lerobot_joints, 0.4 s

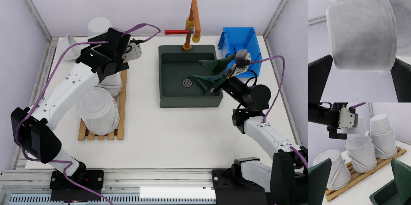R joints 8 65 27 66 -44 36, 292 -133 323, 54 77 33, 84 -48 -26, 86. L joints -32 91 88 -42 -38 54, 396 208 281, 80 23 -56, -51 -23 -83, 79. Camera -171 1 943, 48 1 -88, 0 -100 -1
{"right_j1.pos": 7.6, "right_j2.pos": 65.5, "right_j3.pos": 27.0, "right_j4.pos": 65.7, "right_j5.pos": -44.0, "right_j6.pos": 36.0, "right_grip.pos": 99, "left_j1.pos": -32.2, "left_j2.pos": 91.1, "left_j3.pos": 87.6, "left_j4.pos": -42.1, "left_j5.pos": -38.4, "left_j6.pos": 53.6, "left_grip.pos": 90}

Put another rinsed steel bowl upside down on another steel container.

{"right_j1.pos": 7.6, "right_j2.pos": 65.5, "right_j3.pos": 27.0, "right_j4.pos": 65.7, "right_j5.pos": -44.0, "right_j6.pos": 36.0, "right_grip.pos": 100, "left_j1.pos": -32.9, "left_j2.pos": 93.1, "left_j3.pos": 86.6, "left_j4.pos": -41.8, "left_j5.pos": -43.1, "left_j6.pos": 53.5, "left_grip.pos": 43}
